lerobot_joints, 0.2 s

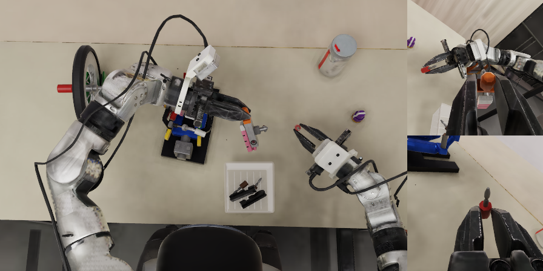R joints -12 -63 23 8 35 -26 29, 307 -173 85, 68 68 -27, 73 -58 37, 10. L joints -86 42 -60 31 -91 48 -61, 295 -47 226, -22 -96 -15, -75 6 66, 12. Camera 72 8 938, 25 1 -97, 5 -100 0
{"right_j1.pos": -11.8, "right_j2.pos": -62.8, "right_j3.pos": 23.0, "right_j4.pos": 8.1, "right_j5.pos": 34.6, "right_j6.pos": -26.3, "right_j7.pos": 28.9, "right_grip.pos": 13, "left_j1.pos": -86.4, "left_j2.pos": 42.4, "left_j3.pos": -60.1, "left_j4.pos": 31.3, "left_j5.pos": -91.0, "left_j6.pos": 48.0, "left_j7.pos": -60.7, "left_grip.pos": 14}

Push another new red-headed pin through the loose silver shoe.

{"right_j1.pos": -15.1, "right_j2.pos": -62.5, "right_j3.pos": 23.5, "right_j4.pos": 4.7, "right_j5.pos": 26.9, "right_j6.pos": -29.9, "right_j7.pos": 27.5, "right_grip.pos": 0, "left_j1.pos": -86.4, "left_j2.pos": 42.4, "left_j3.pos": -60.1, "left_j4.pos": 31.3, "left_j5.pos": -91.0, "left_j6.pos": 48.0, "left_j7.pos": -60.7, "left_grip.pos": 0}
